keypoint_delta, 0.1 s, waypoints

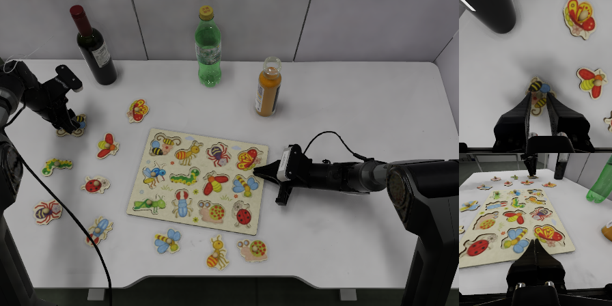R 80 830 350, -85 46 24, 28 0 96, 0. L -385 823 484, 15 98 14, 68 0 -73, 27. Camera 847, 1 90 43, 100 -1 0

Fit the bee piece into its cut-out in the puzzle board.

R502504498504508502505508502 L502509500497500502502500495
